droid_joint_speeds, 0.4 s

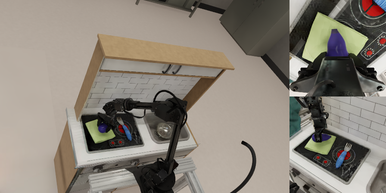R joints 24 24 24 0 43 73, 279 130 101, -2 -1 -100, -75 -67 2, 38. Camera -204 498 916, 53 -52 -67, -32 -85 41

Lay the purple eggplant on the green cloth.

[0.02, 0.08, 0.00, 0.00, -0.08, 0.02, 1.00]
